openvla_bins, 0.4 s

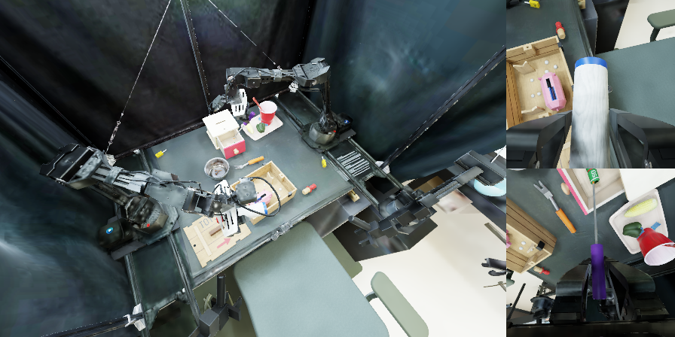R -27 -219 857, 22 49 84, -1 -86 51, 17. L -24 136 594, 56 30 77, 26 82 -51, 39. Camera 837, 0 -52 -85

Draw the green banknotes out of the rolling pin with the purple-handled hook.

129 128 128 128 126 128 2 128 128 128 128 128 128 0
